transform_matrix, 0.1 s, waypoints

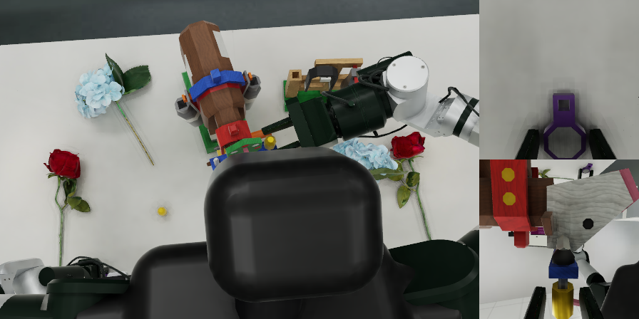R 272 -50 365, -22 95 -23, -97 -23 -1, 32. L 52 351 17, 1 -26 -97, -100 -3 -1, 47. Camera 60 26 1192, 22 -2 -98, -8 -100 0
right matrix: 0.059 -0.973 -0.222 0.272 -0.225 -0.230 0.947 -0.050 -0.972 -0.006 -0.233 0.365; gripper: 0.032
left matrix: 0.031 -0.999 0.014 0.052 -0.965 -0.034 -0.261 0.351 0.261 -0.005 -0.965 0.017; gripper: 0.047

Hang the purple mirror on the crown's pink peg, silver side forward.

right matrix: 0.055 -0.973 -0.226 0.273 -0.238 -0.233 0.943 -0.050 -0.970 0.001 -0.244 0.365; gripper: 0.033
left matrix: 0.038 -0.999 0.009 0.052 -0.966 -0.039 -0.257 0.352 0.257 0.001 -0.966 0.017; gripper: 0.018
